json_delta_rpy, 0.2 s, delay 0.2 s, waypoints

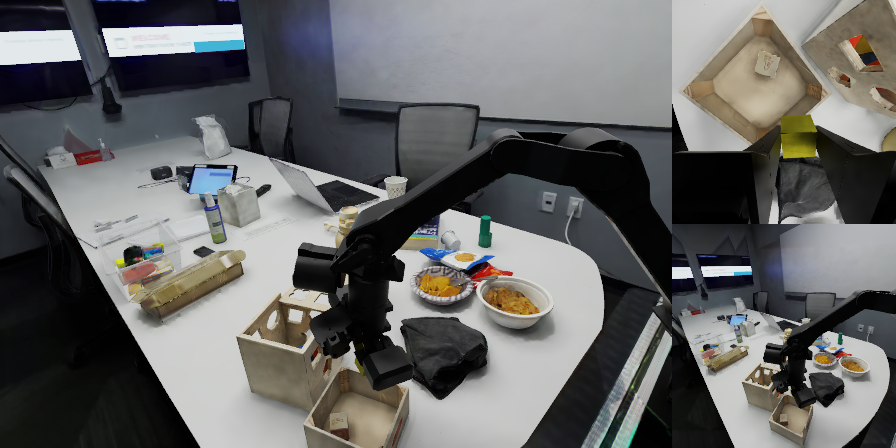R 371 236 122, 16 -3 -99, 92 -35 16, 26. Camera 34 534 575, 71 -56 -42, -65 -75 -10

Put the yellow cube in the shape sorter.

{"arm": {"position": {"x": 46.5, "y": 12.1, "z": 39.8}, "rotation": {"roll": 12.3, "pitch": -2.7, "yaw": -23.2}, "grip": 0.14}}
